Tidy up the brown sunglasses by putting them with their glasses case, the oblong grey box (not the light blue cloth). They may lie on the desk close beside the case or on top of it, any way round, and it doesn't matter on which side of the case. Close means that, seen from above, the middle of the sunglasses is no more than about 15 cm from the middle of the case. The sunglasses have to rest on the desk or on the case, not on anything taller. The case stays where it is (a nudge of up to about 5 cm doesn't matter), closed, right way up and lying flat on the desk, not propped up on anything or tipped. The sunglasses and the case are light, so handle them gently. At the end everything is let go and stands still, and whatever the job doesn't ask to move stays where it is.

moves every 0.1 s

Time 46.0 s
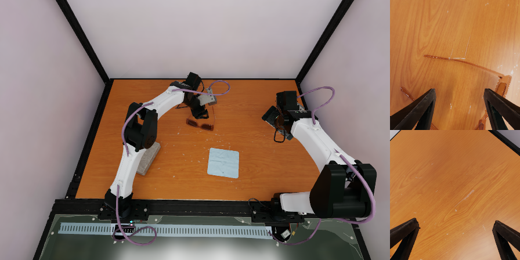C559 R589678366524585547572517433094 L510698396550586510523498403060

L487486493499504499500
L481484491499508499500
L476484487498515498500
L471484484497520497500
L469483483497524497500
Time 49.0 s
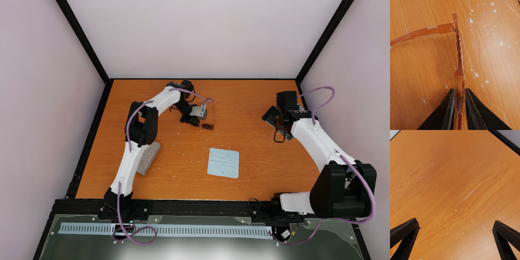C559 R589678366524585547572517433094 L499709385546586480468495405013

L501502491494498499494
L501502491494498499495
L500503491494498499495
L500503491494498499495
L501494491494498499506
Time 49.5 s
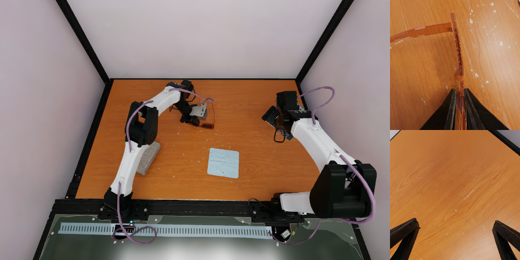C559 R589678366524585547572517433094 L499709385546586480468495405011

L501486491494498499500
L500473490494498499500
L499462490495498498500
L497456486495498499500
L495453481495498499500
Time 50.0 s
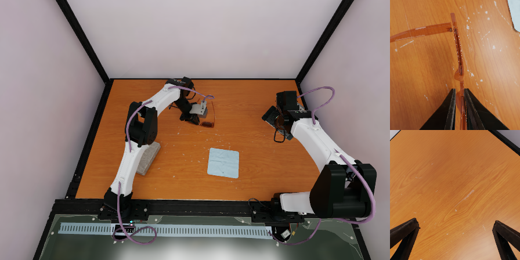C559 R589678366524585547572517433094 L499705384545586478468493405011

L493451479496498498500
L493448480498498497500
L495456483498498497500
L496469485497498497500
L497481487496498498500
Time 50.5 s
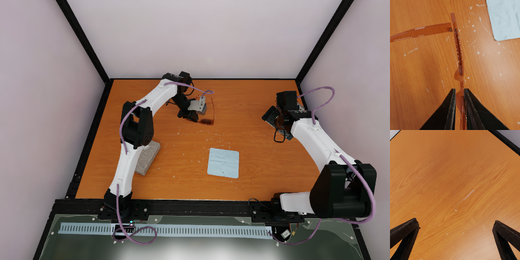C559 R589678366524585547572517433094 L498694381546586479468494405011

L497487488495498498500
L498486489496498498500
L498485490496498498500
L498485490496498498500
L498485490496498498500
L498485490496498498500
L498485490496498498500
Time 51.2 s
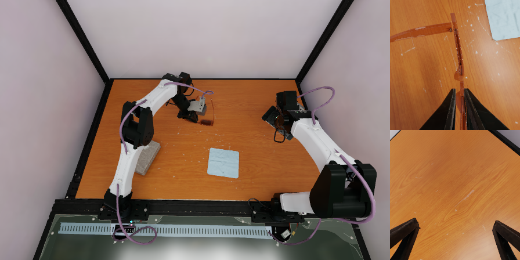C559 R589678366524585547572517433094 L497695380545586478468493405011

L499485491497498498500
L499485492497498497500
L500485493497498497500
L500485493498498497500
L500485493498498498500
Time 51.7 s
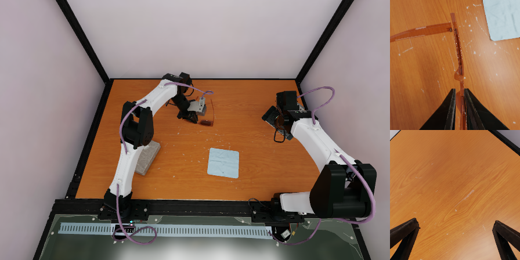C559 R589678366524585547572517433094 L497695380545586477468492406011

L500485494498498498500
L500485495498498497500
L500485495498498497500
L500485495498498497500
L500485494499498498500
L500485494499498498500
L500486495499498498500
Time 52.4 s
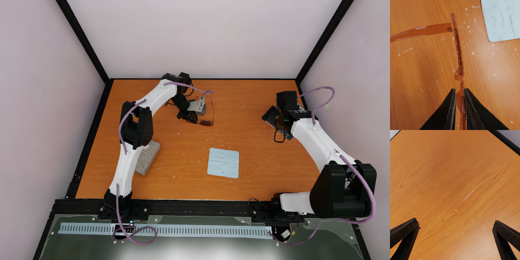C559 R589678366524585547572517433094 L497693379546586477468492405011

L500489496499498498500
L500491496498499498500
L500492496
L501492496
L501492497
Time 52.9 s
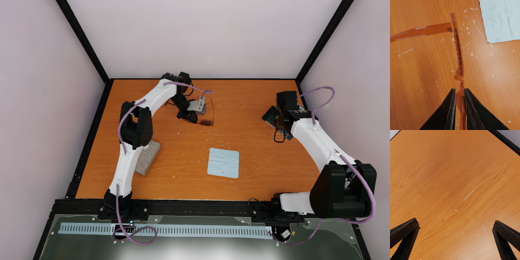C559 R589678366524585547572517433094 L497693379546586477469491405011

L501492497
L501492498
L494493488
L487493478498499499500
L477493462497499499500
L473489457
L468489454501499497500
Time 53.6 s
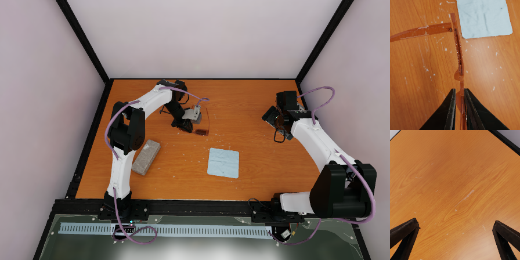C559 R589678366524585547572517433094 L490693364543585470469483406011

L466491455502499496500
L467495458502500496500
L468499458501500497500
L471501460500501497500
L472501460
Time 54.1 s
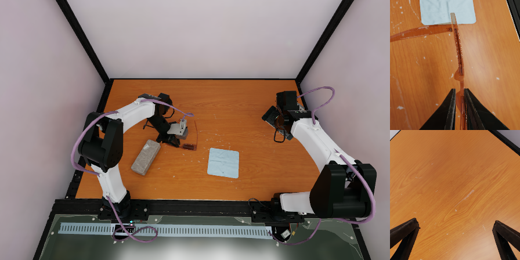C559 R589678366524585547572517433094 L476692345544584469471481406011

L474504463500501497500
L475507464500501498500
L478510468499501498500
L480514470
L483519475
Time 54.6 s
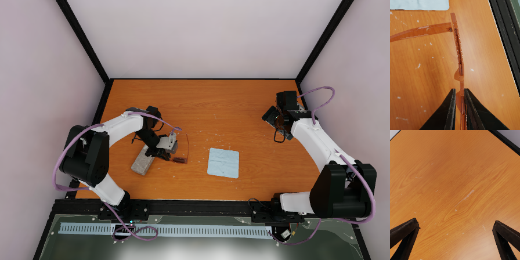C559 R589678366524585547572517433094 L467694331544584467471479407011

L485522479499501498500
L490523486
L493525492
L496524496
L498523498
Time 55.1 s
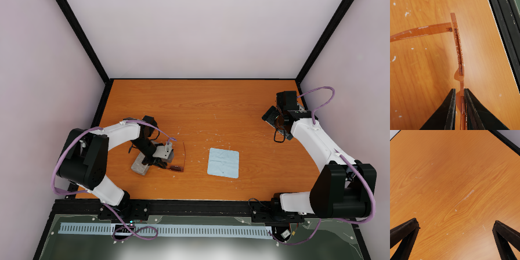C559 R589678366524585547572517433094 L463701325544583467470479407011

L499521500
L499520499
L499517498
L498514497
L498511497
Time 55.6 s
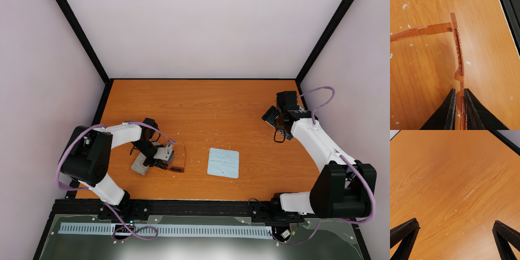C559 R589678366524585547572517433094 L463706326545584468470481407011

L498509496
L498508495
L498507495
L497507494497500500500
L497507494497500500500
L497507494497500500500
L497507494497500500500
L497506494497500500500
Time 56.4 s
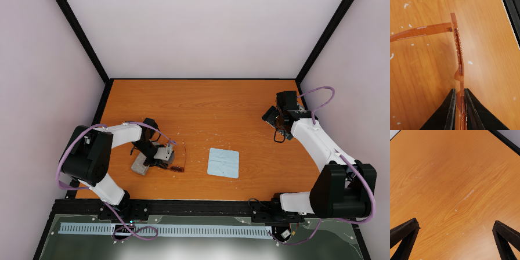C559 R589678366524585547572517433094 L463706326545584469470482407011

L497506494497500500500
L498506495497500500500
L498505496
L498505496
L499504496
L499504496
L498504496
L498504496
L499504496
L499504496
L499504496
L499504496
L499504496
L499504496
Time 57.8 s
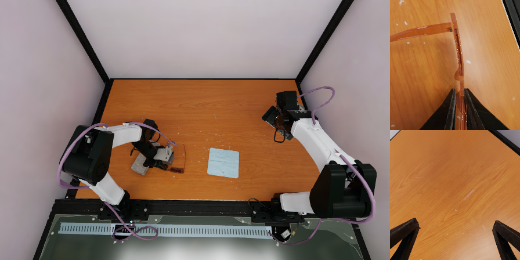C559 R589678366524585547572517433094 L463707326544584468470480407011

L499503498
hold
hold
hold
hold
L500499500500500499525
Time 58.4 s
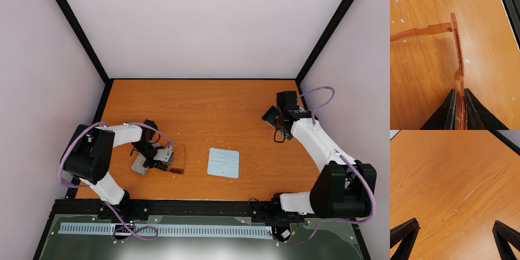C559 R589678366524585547572517433094 L463708325544583467470479407011

L500499500500500500525
L500499500500500500519
L500500499
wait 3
L496493502
L492486505
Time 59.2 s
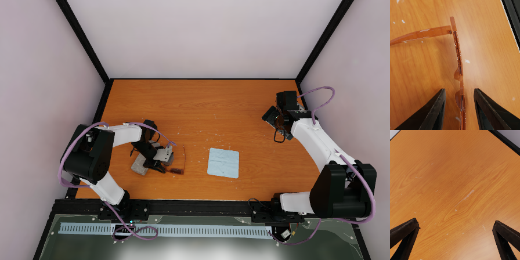C559 R589678366524585547572517433094 L462708325545583467470479407035

L487473508
L484460512
L484447512501501501517
L483440507500502501517
L485441500499502502522
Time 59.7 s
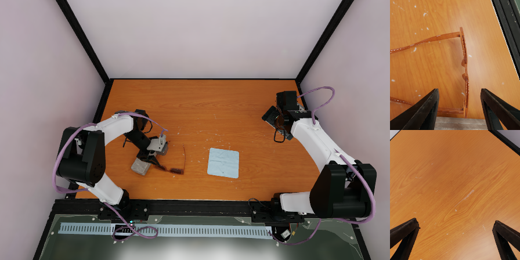C559 R589678366524585547572517433094 L458694332548582470471482406054

L486445495497502503512
L488454491496502503514
L489460491496502504507
L491473491497502504505
L492482491498502504500
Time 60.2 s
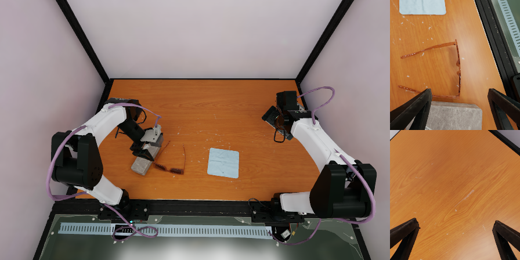C559 R589678366524585547572517433094 L457681333548581468471480406069

L493489492499502504500
L493491495501502504500
L494492497501502504500
L494492498502501503500
L494492498502501503500
L494492499502501503500
L494492498502501503500
L495492498502501503500
L495492498502501503500
L495492498502501503500
L495492498502501503500
L495492498502501503500
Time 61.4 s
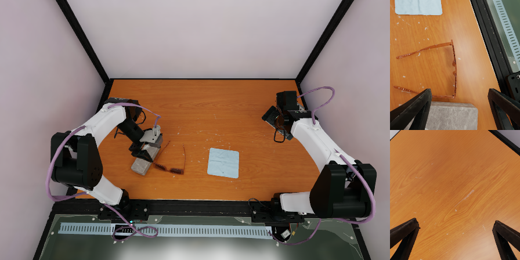C559 R589678366524585547572517433094 L456680331547581466470478407070

L495493499502501503500
L496495500501501503500
L497499500
L498501499
hold
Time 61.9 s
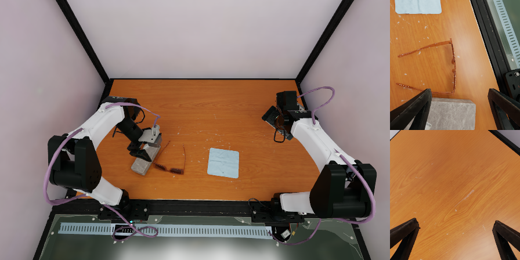C559 R589678366524585547572517433094 L455678331545583467470479407070

hold
hold
hold
hold
hold
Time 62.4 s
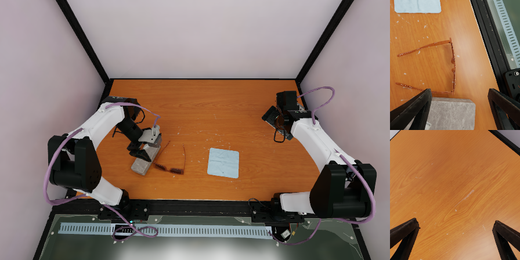C559 R589678366524585547572517433094 L455678331545583467470479407070

hold
hold
hold
hold
hold
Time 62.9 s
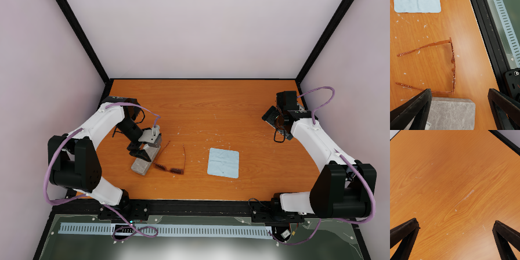C559 R589678366524585547572517433094 L455678331545583467470479407070

hold
hold
